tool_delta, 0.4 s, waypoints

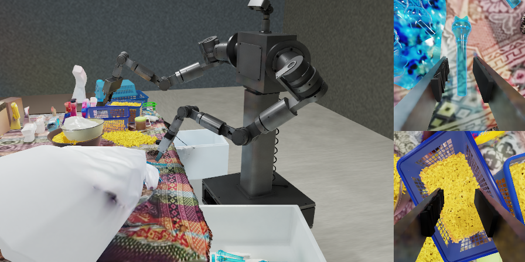R -594 600 2235, -39 91 11, 28 0 96, 37. L -204 770 1692, -45 89 10, 21 0 98, 30. Camera 815, 0 34 94, 100 0 0

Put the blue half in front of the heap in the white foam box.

R500500500500500500499 L507503501500500500499
